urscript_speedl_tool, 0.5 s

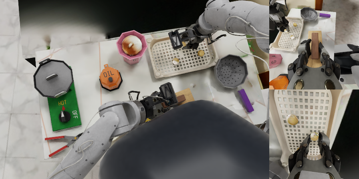R 210 991 412, -34 94 -9, -27 -1 96, 26. L 137 866 142, 81 50 31, 35 1 -94, 24. Camera 1011, 0 98 21, 100 0 0

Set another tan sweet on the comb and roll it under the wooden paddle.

speedl(in_tool([0.003, 0.000, -0.008, 0.01, 0.00, 0.00]), a=5) # right
rq_move(222) # right
speedl(in_tool([-0.058, -0.003, -0.056, 0.00, 0.00, 0.00]), a=5) # left
rq_move(255) # left
